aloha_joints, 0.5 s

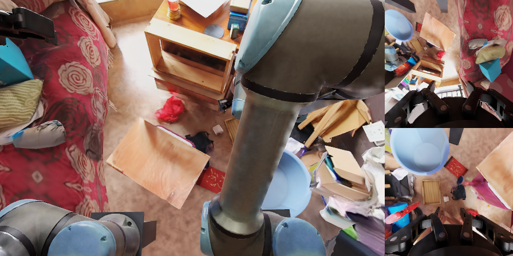R joints 78 -50 124 -165 -87 -25, 500 -180 395, 2 7 -100, -24 97 6, 59. L joints 73 -127 112 -103 -83 -15, 367 283 965, 48 -2 -88, 0 100 -2, 88. Camera 66 -4 1282, 37 -1 -93, -2 -100 0
[1.268, -2.225, 1.956, -1.801, -1.451, -0.262, 1.00, 1.354, -0.876, 2.168, -2.875, -1.510, -0.444, 0.67]

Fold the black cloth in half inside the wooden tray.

[1.268, -2.225, 1.956, -1.801, -1.451, -0.262, 1.00, 1.419, -0.495, 1.946, -2.987, -1.509, -0.443, 0.52]
